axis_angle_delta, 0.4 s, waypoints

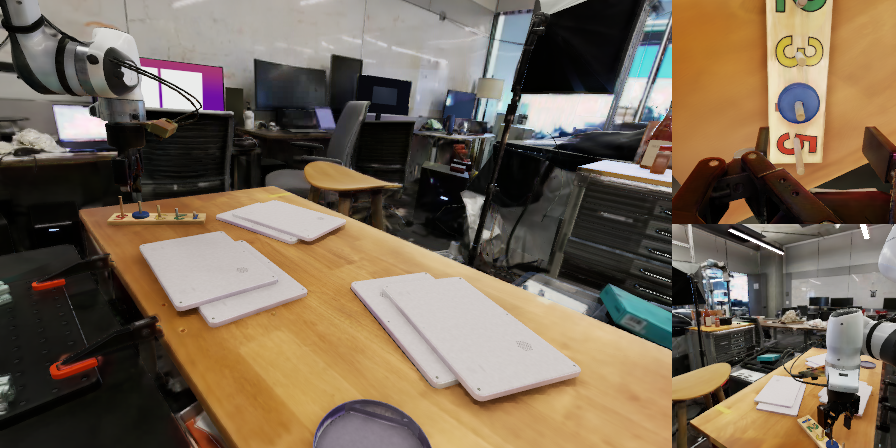R 336 367 73, 0 0 -100, -50 -86 0, 67. Camera 107 -541 333, 67 66 -34, 72 -69 8

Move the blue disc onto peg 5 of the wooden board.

position: 1.5 0.3 -3.8; rotation: -0.31 0.39 0.87 0.6; gripper: 6.7
